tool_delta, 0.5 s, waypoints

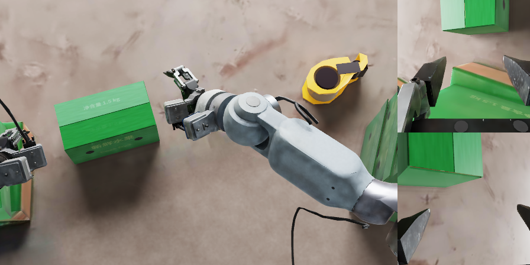R -65 1281 502, -53 70 47, -21 -65 73, 95. L -348 1218 355, 14 85 51, 25 47 -85, 60. Camera 1441, 0 95 30, 100 0 0

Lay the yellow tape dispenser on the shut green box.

R500505495499498499507 L500502483499499499501
